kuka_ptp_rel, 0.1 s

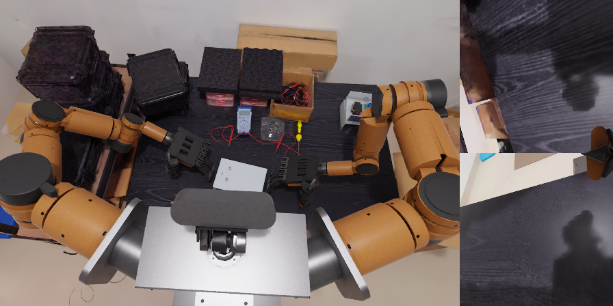R joints -10 67 88 92 -81 -77 4, 198 -259 73, -49 -24 -84, -62 -59 52, 121, tips -94 -56 162, -157 -184 140, -133 -206 137, -37 -90 44, -19 -109 35. L joints 17 46 25 -91 -12 -26 -49, 294 204 70, -15 39 -91, 39 -82 -41, 121, tips -95 57 161, -156 184 140, -132 206 137, -37 91 42, -18 109 36. Camera -141 -19 1194, 42 3 -91, 5 -100 -1

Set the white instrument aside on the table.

R: PTP_REL {A1 -0.31, A2 0.13, A3 0.12, A4 -0.20, A5 0.17, A6 -0.01, A7 -0.08}
R: GRIP(120.0)
L: PTP_REL {A1 0.07, A2 0.04, A3 -0.01, A4 0.10, A5 -0.03, A6 -0.04, A7 0.06}
L: GRIP(120.2)
